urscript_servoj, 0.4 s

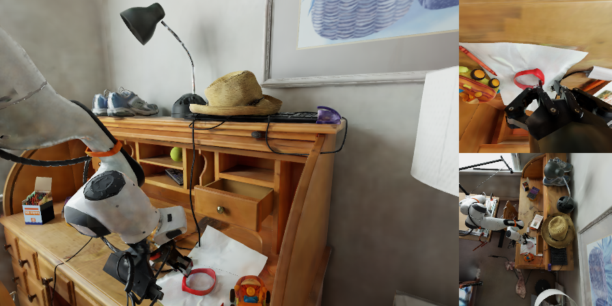R joints -62 43 41 -127 37 191 -79, 577 -233 38, 52 6 -85, -9 100 1, 37. Camera 238 -663 464, 77 61 -20, 62 -79 0
servoj([-1.0756, 0.7448, 0.7174, -2.2242, 0.6500, 3.3256, -1.3759])
rq_move(149)

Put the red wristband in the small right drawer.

servoj([-1.0347, 0.8244, 0.6985, -2.1644, 0.6527, 3.3895, -1.3668])
rq_move(150)
